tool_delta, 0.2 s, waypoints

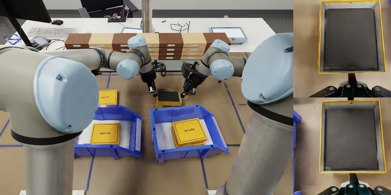R 193 694 563, -40 91 -14, -1 14 99, 0. L 45 685 563, 28 95 -14, 1 -14 -99, 0. Camera 759, 0 78 62, 100 0 0

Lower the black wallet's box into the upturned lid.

R497508509499501500500 L498492510500499501501
